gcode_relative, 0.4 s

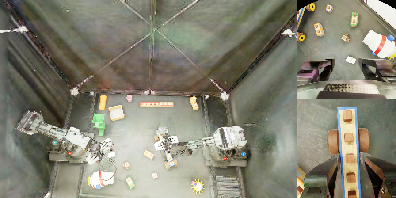R 57 -92 63, 45 17 -88, 37 -93 1, 31. L -74 223 228, -9 -29 -95, -69 71 -15, 51. Camera -219 11 1244, 44 0 -90, 3 -100 2

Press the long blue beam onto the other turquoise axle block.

T1 G91 G1 X0.2 Y0.2 Z0.3 A0.0 B0.0 C0.0 S0.0
T2 G91 G1 X0.0 Y0.0 Z0.0 A0.0 B0.0 C0.0 S52.2
